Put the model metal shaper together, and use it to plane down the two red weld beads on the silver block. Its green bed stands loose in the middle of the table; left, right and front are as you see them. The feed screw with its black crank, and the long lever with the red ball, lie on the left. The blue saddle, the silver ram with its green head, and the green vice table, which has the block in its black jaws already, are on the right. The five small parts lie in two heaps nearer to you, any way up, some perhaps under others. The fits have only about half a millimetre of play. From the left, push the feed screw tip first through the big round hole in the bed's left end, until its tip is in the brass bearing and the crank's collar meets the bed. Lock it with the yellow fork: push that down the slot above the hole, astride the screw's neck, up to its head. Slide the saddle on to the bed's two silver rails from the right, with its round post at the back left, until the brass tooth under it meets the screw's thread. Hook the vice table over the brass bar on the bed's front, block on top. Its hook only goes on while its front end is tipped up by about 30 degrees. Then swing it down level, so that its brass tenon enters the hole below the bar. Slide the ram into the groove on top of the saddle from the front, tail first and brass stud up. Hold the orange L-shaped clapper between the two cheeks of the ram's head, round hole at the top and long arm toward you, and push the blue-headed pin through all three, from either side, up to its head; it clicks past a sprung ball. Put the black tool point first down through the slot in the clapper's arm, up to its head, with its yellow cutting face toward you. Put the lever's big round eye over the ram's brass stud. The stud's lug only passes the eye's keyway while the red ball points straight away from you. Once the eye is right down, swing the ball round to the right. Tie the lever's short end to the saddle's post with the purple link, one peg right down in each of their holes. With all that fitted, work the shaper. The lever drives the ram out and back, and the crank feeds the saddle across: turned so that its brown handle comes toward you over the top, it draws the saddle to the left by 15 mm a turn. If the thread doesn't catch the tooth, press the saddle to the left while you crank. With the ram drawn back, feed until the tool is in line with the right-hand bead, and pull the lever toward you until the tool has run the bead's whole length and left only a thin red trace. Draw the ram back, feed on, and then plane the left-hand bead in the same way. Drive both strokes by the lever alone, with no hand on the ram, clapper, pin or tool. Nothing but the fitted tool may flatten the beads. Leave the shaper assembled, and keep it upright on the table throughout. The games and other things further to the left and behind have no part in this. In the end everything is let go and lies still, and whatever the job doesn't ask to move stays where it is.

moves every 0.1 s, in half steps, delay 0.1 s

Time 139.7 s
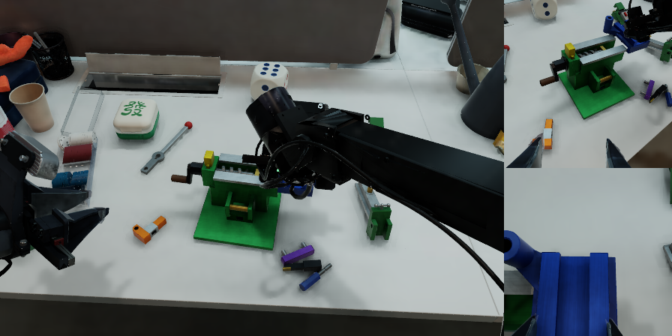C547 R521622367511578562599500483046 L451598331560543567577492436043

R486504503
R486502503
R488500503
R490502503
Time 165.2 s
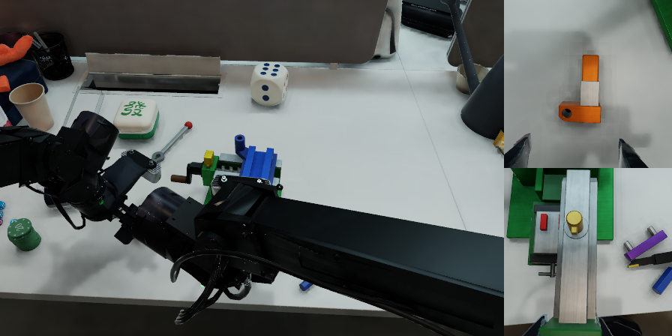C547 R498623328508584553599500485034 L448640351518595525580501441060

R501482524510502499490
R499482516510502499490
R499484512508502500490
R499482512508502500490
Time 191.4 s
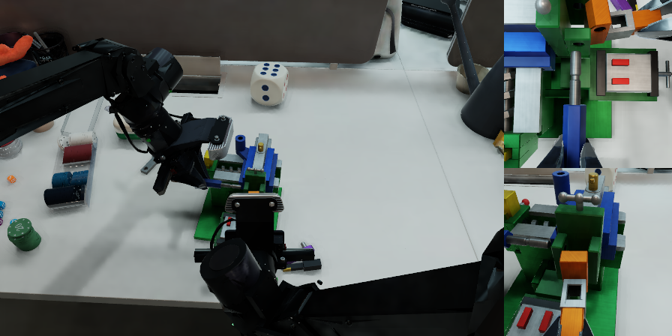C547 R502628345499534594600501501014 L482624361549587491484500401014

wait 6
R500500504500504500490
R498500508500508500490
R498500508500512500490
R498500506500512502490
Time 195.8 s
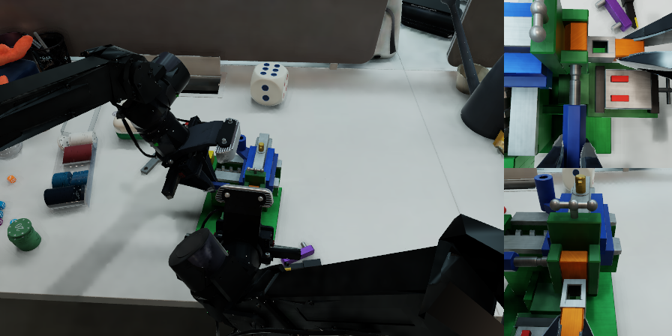C547 R501629348514534593599501485014 L485625360553584491484499401014

R496498500 L506494496502498508490
R496498500 L508494500503504510490
R496498500 L512496499500508504490
R496498500 L512500501498510496490
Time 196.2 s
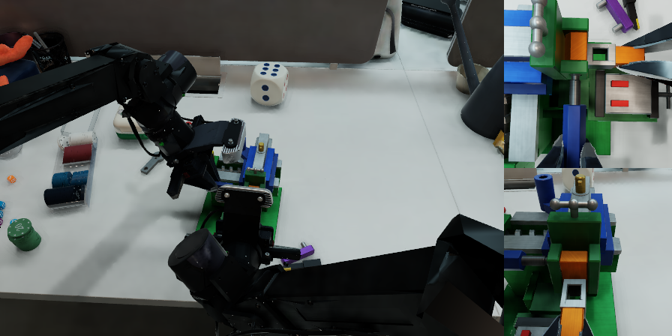C547 R501629348514534593599501485014 L487625359549587492484500401014

R496498500 L512502499497504490490
R496500500 L516504495497496488490
L514500493500492494490
L516496493500492502490
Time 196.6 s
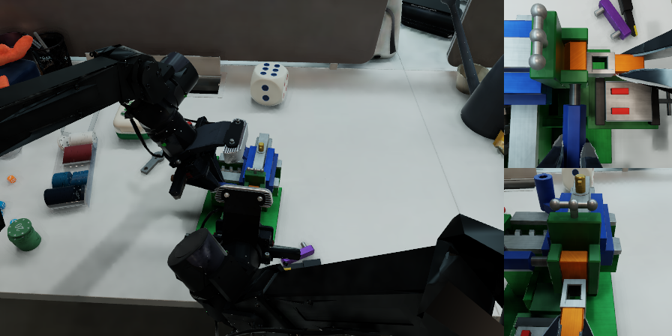C547 R501629348514535593599500485014 L488625359552585490483499402014

L520494495502498506490
L522494497502506508490
L520498499500510500490
L516502501498510494490
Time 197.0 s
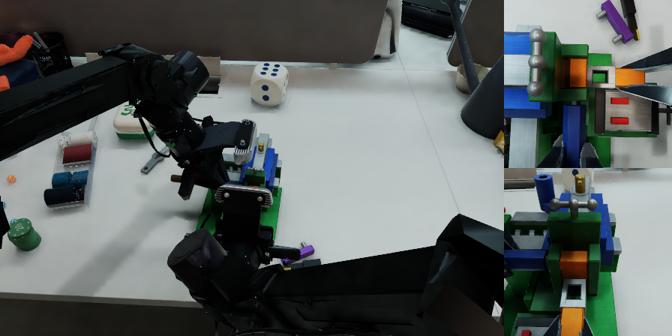C547 R501629348514534593599501485014 L490625359549587492485500401014

L512500499500504492490
L512500495500498494490
L512500497
L510500497
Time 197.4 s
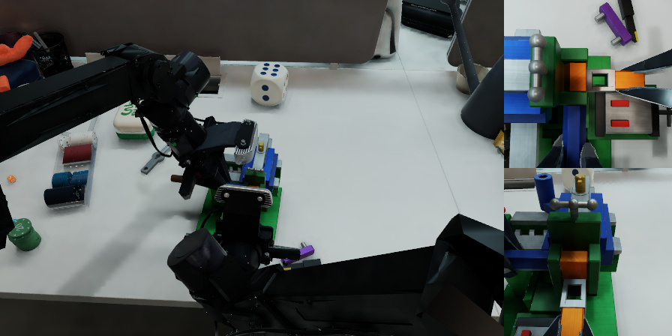C547 R501629348514534593599501485014 L491625359550586491483499401014

L510500497
L510500497
L512500497
L510500497
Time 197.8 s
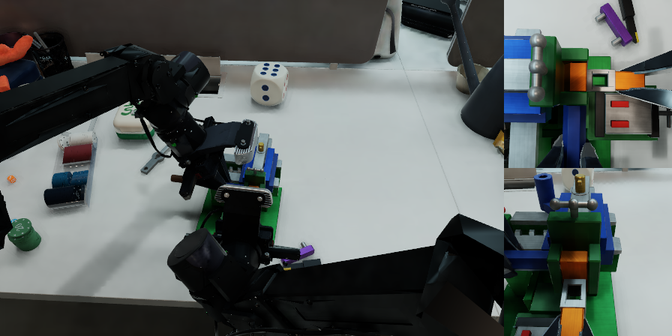C547 R501629348514534593599501485014 L491625359550586491484499401014

L510500497
L510498497
L510500497
L510500497
L510498497
L510498499
L510500497
R500498500500500500514 L510498497500502496514
R500498500500500500514 L510498499500502496514
R502498500500500500511 L508500498500502498511
R512504495500504494500 L482506507500496506500
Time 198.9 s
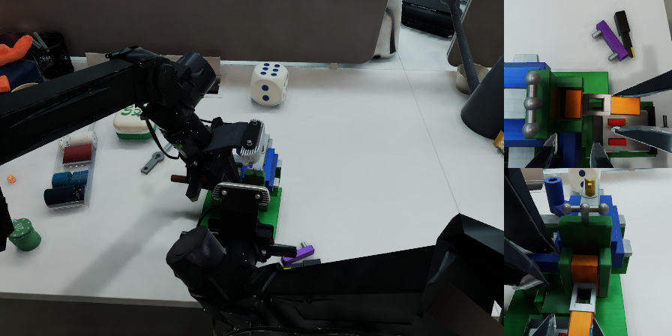C547 R499628349511535593599504487026 L495624357554584490481500402026

R512504495500504494500 L476506509500494508500
R514504497500504494500 L482506505500496506500
R512504497500504496500 L490504501
R508502498 L494500498
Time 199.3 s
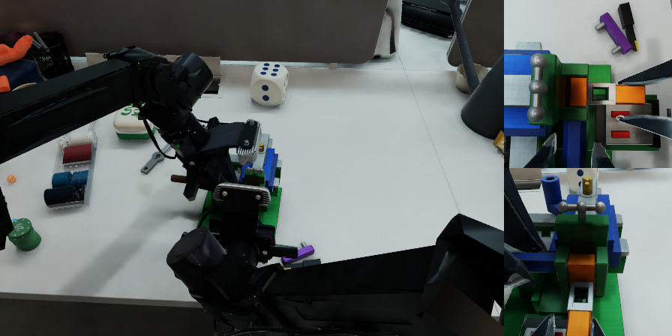C547 R500628349512535593599502486026 L493625358552585491483500401026

R504500498
R499492478 L486484503
R496484458 L476468503500500502500
R503480446494504504500 L472458505
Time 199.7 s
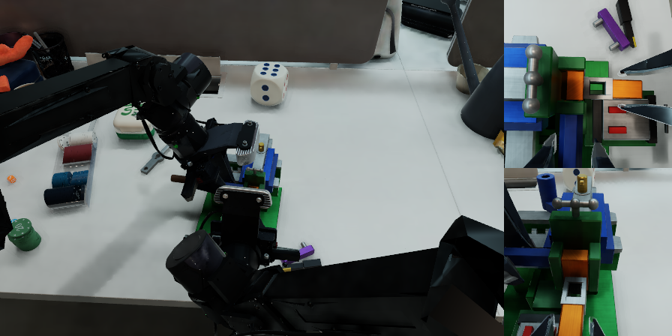C547 R501628347514535593599500485026 L492625358551585490484499401026

R515480447490510508500 L472458503502500502500
R542478452477524519500 L480470501
R562476455465536528500 L486478499
R578482456454544536500 L492488500
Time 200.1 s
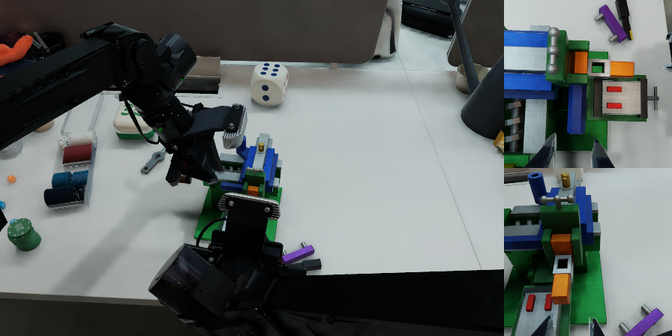C547 R503622337518544588597506477026 L487618359550586491485499401026

R584492454446548539500 L496492500
R578502458444550541500 L500494500
R568506463444550541500 L500494502
R557516471444550541500 L500494502
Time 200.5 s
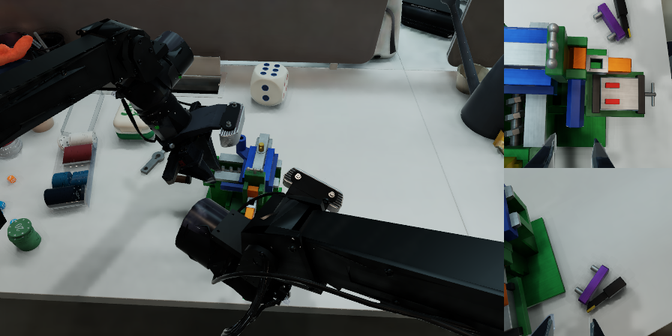C547 R518619330527573563582517446026 L486617359550586491485498401026

R547518478444550541500 L502494502
R537528486444548543500 L500498500
R532534492444548543500
R524544503444546543500
